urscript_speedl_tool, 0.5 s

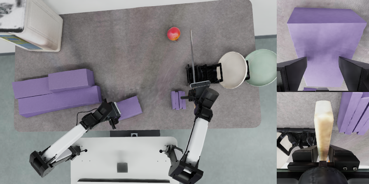R 209 952 73, -1 85 52, -100 3 -6, 19. L -225 986 -50, 36 92 13, -33 0 94, 54. Camera 1059, -10 99 7, 99 10 0

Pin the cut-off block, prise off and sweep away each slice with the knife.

speedl(in_tool([0.035, -0.009, 0.056, -0.01, -0.01, -0.01]), a=5) # right
rq_move(255) # right
speedl(in_tool([0.000, -0.001, 0.000, 0.00, 0.00, 0.00]), a=5) # left
rq_move(106) # left
